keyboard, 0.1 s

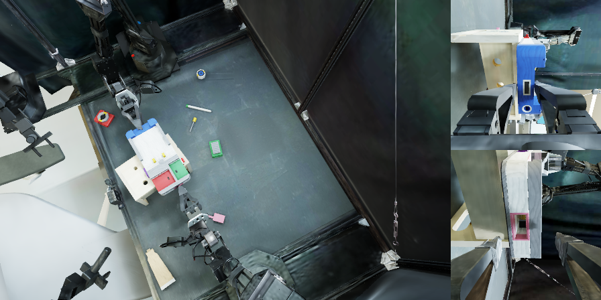R -128 886 146, -55 10 83, -3 -100 9, 48. L -278 895 355, 56 2 -83, 3 -100 -1, 22. Camera 1037, 0 95 30, 100 0 0

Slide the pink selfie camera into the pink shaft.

R> d3 f1 s3 k3 l1 x1 L> x22
